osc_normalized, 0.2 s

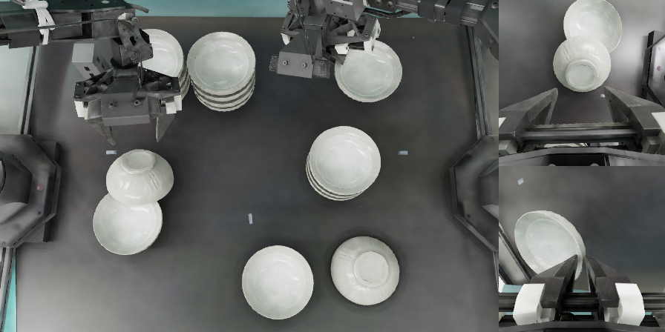R 226 -146 94, -13 -37 -92, 33 86 -39, 9. L 70 191 119, -51 7 -85, -15 97 17, 64. Camera -162 -4 799, 26 1 -96, 1 -100 -1

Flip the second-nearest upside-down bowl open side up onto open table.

[0.002, 0.001, 0.000, 0.000, 0.000, 0.000, 1.00, 0.000, 0.002, 0.003, 0.002, -0.004, -0.003, -1.00]
